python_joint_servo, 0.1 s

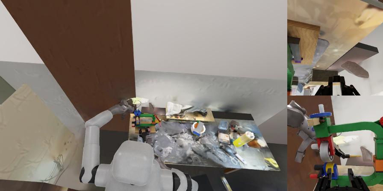R joints 2 30 -60 -111 19 -9 -45, 415 -15 142, 96 29 2, 29 -95 -14, 36. L joints -87 17 113 -48 106 -20 39, 602 22 89, 26 -58 -77, 92 40 0, 15. Camera -102 -39 1193, 65 4 -76, 8 -100 2
right.servo_j([0.042, 0.530, -1.039, -1.930, 0.327, -0.163, -0.794])
right.gripper.move(0.036)
left.servo_j([-1.522, 0.296, 1.979, -0.841, 1.858, -0.351, 0.674])
left.gripper.move(0.015)

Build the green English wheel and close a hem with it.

right.servo_j([-0.126, 0.656, -0.907, -2.011, 0.528, -0.341, -0.601])
left.gripper.move(0.000)
